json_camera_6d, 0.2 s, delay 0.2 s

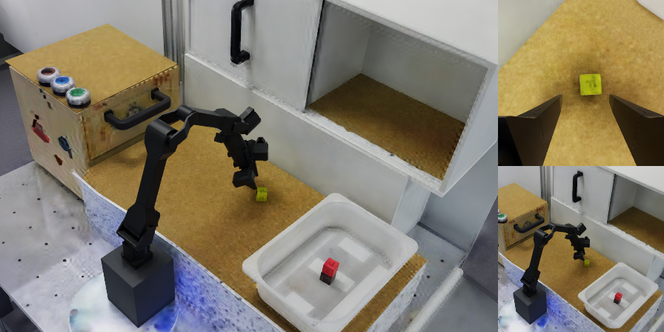R 17 43 1682, 40 73 55, -8 63 -78, 59. Camera 1184, 6 -76 -65
{"arm": {"position": [0.017, 0.043, 1.682], "rotation": [0.913, -0.270, -0.307, -0.076, 0.626, -0.776], "gripper": 0.059}}

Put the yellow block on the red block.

{"arm": {"position": [0.022, 0.045, 1.679], "rotation": [0.908, -0.287, -0.304, -0.065, 0.622, -0.781], "gripper": 0.060}}
